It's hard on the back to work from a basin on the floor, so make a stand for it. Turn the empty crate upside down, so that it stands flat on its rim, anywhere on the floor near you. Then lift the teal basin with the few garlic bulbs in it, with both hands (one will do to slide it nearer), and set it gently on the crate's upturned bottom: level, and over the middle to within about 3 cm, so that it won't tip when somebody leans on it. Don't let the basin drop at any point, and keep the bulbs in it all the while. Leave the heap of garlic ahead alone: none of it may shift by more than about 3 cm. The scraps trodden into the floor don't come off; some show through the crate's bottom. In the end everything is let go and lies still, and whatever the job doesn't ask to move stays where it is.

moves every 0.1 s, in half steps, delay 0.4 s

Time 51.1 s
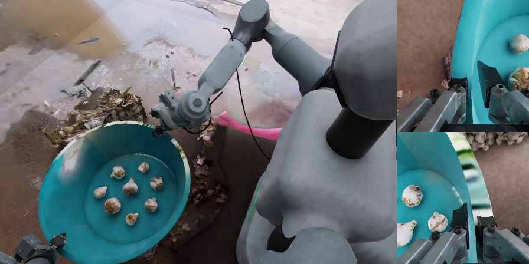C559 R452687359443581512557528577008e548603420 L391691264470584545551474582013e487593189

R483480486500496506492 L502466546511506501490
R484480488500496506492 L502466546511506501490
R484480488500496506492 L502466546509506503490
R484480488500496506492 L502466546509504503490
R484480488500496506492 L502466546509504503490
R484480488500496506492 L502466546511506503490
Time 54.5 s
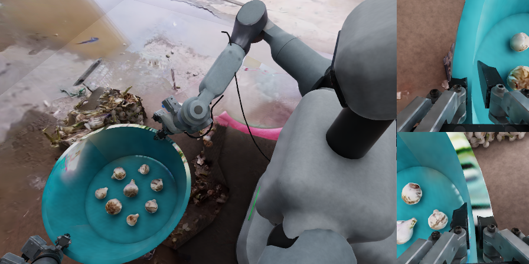C559 R453694358442581511556530577012e547603419 L391697264469584545550475583016e483585195

R519504509503502495521 L506488494500500500519e504476505
R533482506501502496508 L514468483500502500507
R547464502 L521452473
R554450498 L523438467
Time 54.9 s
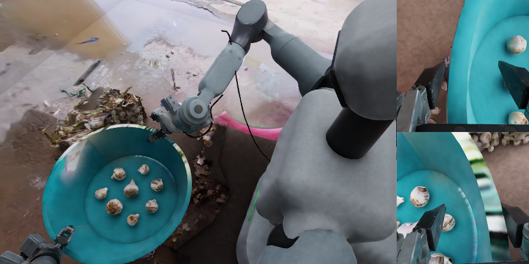C559 R451691357439579511555531578066e547603419 L390695265468583545551475582067e484585195

R559448494 L525434467
R549458497 L521444474e540476475
R540470500 L515458483e529466491
R525492505 L511480488
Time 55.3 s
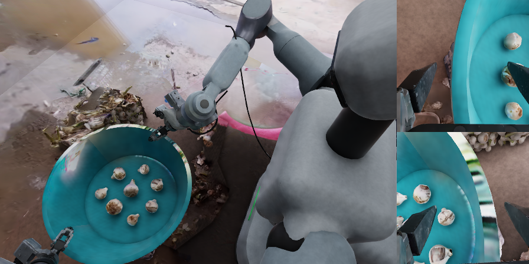C559 R455685357440579511555531577080e549600420 L393689262469584545551475582080e487581192

R514504506e506510505 L505496496
R511512509e503514503 L504502501
R511516509 L504502501
R511516509 L504502501
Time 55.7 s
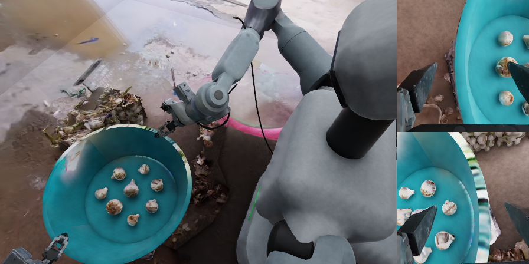C559 R463675355440579511555531577080e554595422 L397678256469583546551475582080e495578186

R511516509 L504502501
R508512506
R504508505
R501504504
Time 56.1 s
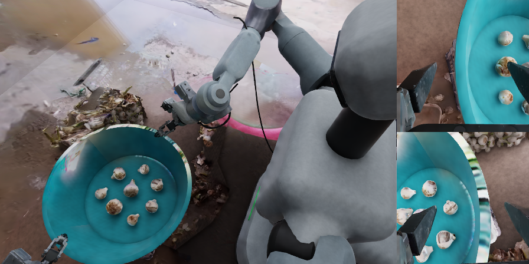C559 R464673355440579511555531577080e555596423 L397677255468583545551475582080e496577186

hold
hold
hold
hold
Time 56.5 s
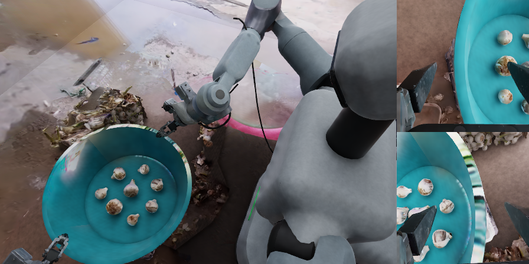C559 R465675356441580512556530577080e555596423 L397678256469583545551475582080e496577186

hold
hold
hold
hold
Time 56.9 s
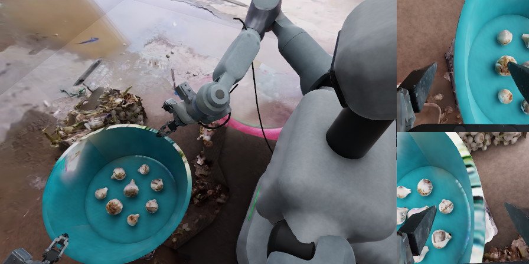C559 R465675356441580512556530577080e555596423 L397678256469583546551474582080e496577186

hold
hold
hold
hold
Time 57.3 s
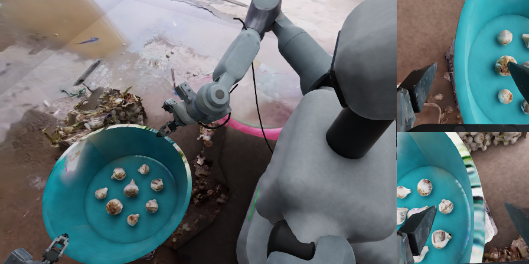C559 R465675356441580512556530577080e555596423 L397678256469583546551475582080e496577186

hold
hold
hold
hold
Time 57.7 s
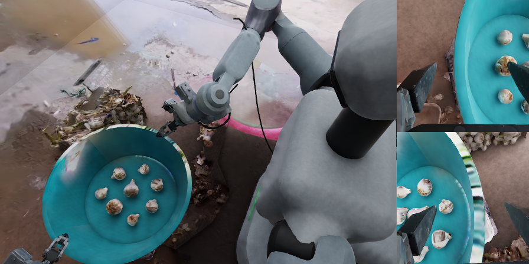C559 R465675356441580512556530577080e555596423 L397678256469583546551475582080e496577186

done
